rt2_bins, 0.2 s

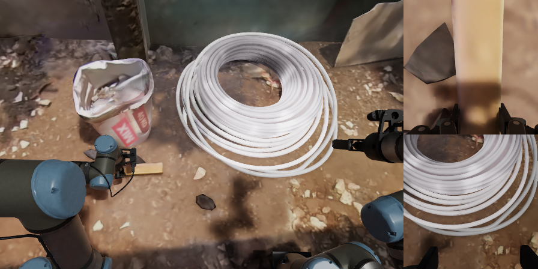R 376 -499 575, 46 -1 -89, -1 -100 1, 88. L 437 307 82, 0 -2 -100, -99 -12 0, 42. Camera 56 8 1223, 46 -7 -89, 0 -100 7

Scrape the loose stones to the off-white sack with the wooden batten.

0 128 128 128 128 128 128 0 125 128 137 128 128 128 250
